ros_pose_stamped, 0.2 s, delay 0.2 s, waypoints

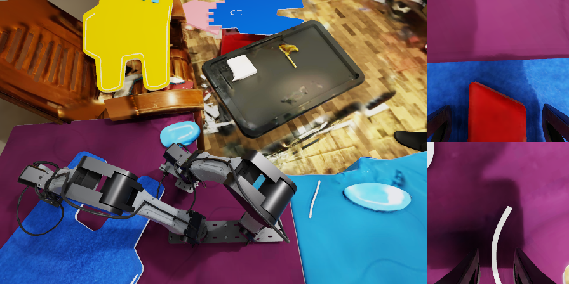R 179 136 19, 13 22 -97, 90 -43 2, 32. L 166 597 34, 26 53 -81, 89 -45 0, 79. Camera -104 29 838, 48 1 -88, -2 -100 -2
right_pose: {position: {x: 0.1793, y: 0.1358, z: 0.0191}, orientation: {x: -0.837, y: -0.531, z: -0.114, w: 0.059}}
right_gripper: {position: 0.0319}
left_pose: {position: {x: 0.1663, y: 0.5968, z: 0.0344}, orientation: {x: -0.808, y: -0.500, z: -0.264, w: 0.164}}
left_gripper: {position: 0.0792}

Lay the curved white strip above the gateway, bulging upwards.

right_pose: {position: {x: 0.1874, y: 0.1393, z: 0.0644}, orientation: {x: -0.837, y: -0.532, z: -0.111, w: 0.063}}
right_gripper: {position: 0.0317}
left_pose: {position: {x: 0.1823, y: 0.5778, z: 0.0807}, orientation: {x: -0.809, y: -0.501, z: -0.262, w: 0.164}}
left_gripper: {position: 0.0803}
